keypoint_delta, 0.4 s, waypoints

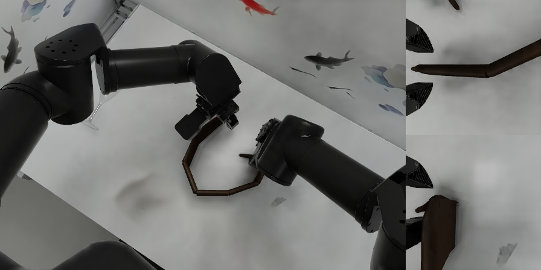R 159 905 199, -10 99 6, -46 0 -89, 42. L 64 893 310, 13 99 11, -66 0 75, 45. Camera 963, 0 96 27, 100 0 0

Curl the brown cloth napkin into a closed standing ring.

R500513499502500504498500496 L500500499497501504503501497
